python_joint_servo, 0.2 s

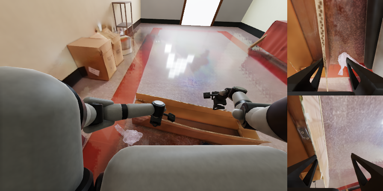R joints -29 23 19 -42 -74 -16 -63, 564 -486 228, 19 -6 -98, 95 -25 20, 89. L joints -38 16 -77 -93 -32 54 -64, 420 -26 215, 1 0 -100, -96 28 -1, 63. Torso joints 109. Base. Camera 63 60 830, 70 -1 -71, 0 -100 0
right.servo_j([-0.514, 0.402, 0.324, -0.729, -1.298, -0.281, -1.091])
right.gripper.move(0.089)
left.servo_j([-0.655, 0.283, -1.342, -1.618, -0.562, 0.944, -1.125])
left.gripper.move(0.063)
torso.move(0.109)
base.move(0.000, 0.000, 0.000)

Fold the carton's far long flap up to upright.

right.servo_j([-0.546, 0.407, 0.325, -0.730, -1.294, -0.284, -1.147])
left.servo_j([-0.691, 0.308, -1.352, -1.681, -0.545, 0.980, -1.150])
torso.move(0.089)
base.move(0.000, 0.000, 0.001)
